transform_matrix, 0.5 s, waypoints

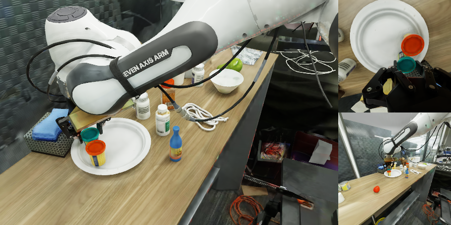R 747 75 55, 15 -8 -99, 47 88 0, 50. Camera 357 454 531, 30 -72 -62, -92 -39 0
matrix: -0.869 0.473 0.148 0.747 0.466 0.881 -0.080 0.075 -0.168 0.000 -0.986 0.055; gripper: 0.050

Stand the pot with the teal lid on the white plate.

matrix: -0.866 0.476 0.154 0.752 0.468 0.879 -0.088 0.074 -0.177 -0.005 -0.984 0.054; gripper: 0.010
